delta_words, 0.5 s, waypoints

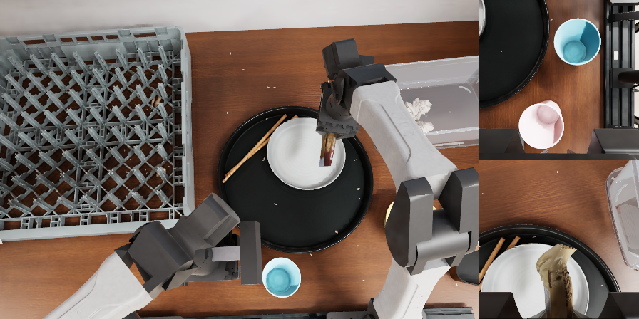R 185 794 364, 5 96 28, 98 0 -17, 26. L -81 744 89, 32 95 6, 3 5 -100, 20. Camera 902, -2 93 36, 100 2 0

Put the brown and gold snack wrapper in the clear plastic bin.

R right 145 up 49 away 52 tipaway 5 cw 35 close 26 L right 0 tipaway 0 close 1
